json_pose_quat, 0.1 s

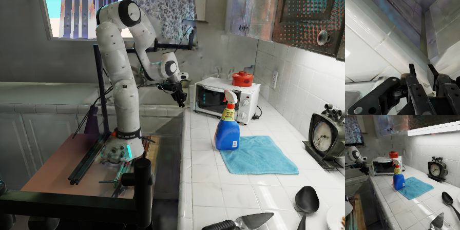R 268 359 249, 27 4 -96, -69 71 -16, 23. Camera 254 -977 741, -3 92 -39, 100 3 0
{"arm": {"position": [0.268, 0.359, 0.249], "rotation": [0.131, -0.380, 0.915, -0.034], "gripper": 0.023}}

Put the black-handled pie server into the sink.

{"arm": {"position": [0.264, 0.349, 0.255], "rotation": [0.135, -0.392, 0.909, -0.045], "gripper": 0.022}}
